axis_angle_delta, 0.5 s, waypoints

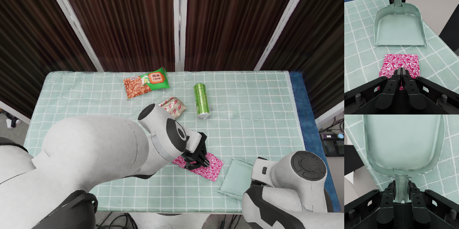R 335 -332 53, -2 -9 -100, 97 -25 0, 22. L 401 -107 36, -22 -61 -76, -94 35 0, 1. Camera 205 -50 869, 41 10 -90, 13 -99 -5

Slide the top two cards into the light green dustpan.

right position: 0.1 1.1 -0.3; rotation: -0.91 0.33 -0.24 0.6; gripper: 0.0
left position: 0.0 0.2 -0.3; rotation: -0.34 0.11 0.94 0.1; gripper: 0.0
